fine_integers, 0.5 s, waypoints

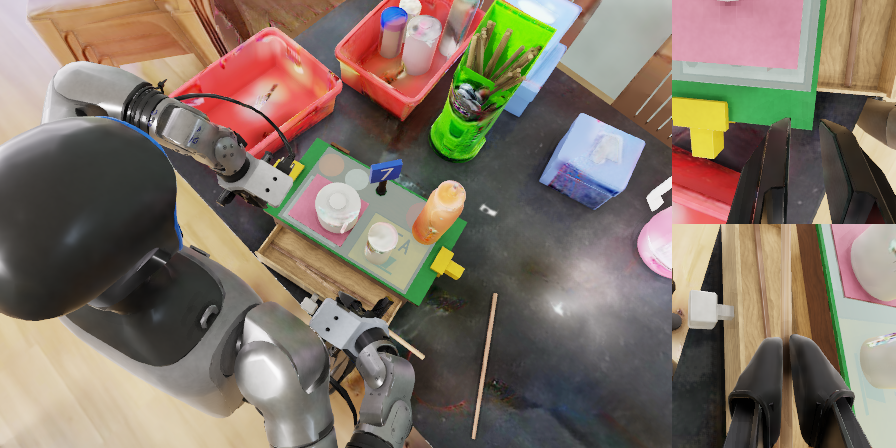R 114 -150 115, 46 66 -59, 87 -21 45, 5. L 205 34 141, 6 -31 -95, -99 8 -9, 15. Camera -4 -202 809, 31 15 -94, 43 -90 -1
11384,-15012,11536,-19064,-18624,-13221,498,20509,3353,14112,19844,-21733,4073,1502

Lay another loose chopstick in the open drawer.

14249,-9818,9736,-19733,-19780,-10780,0,20500,3356,14124,19844,-21736,4071,1420
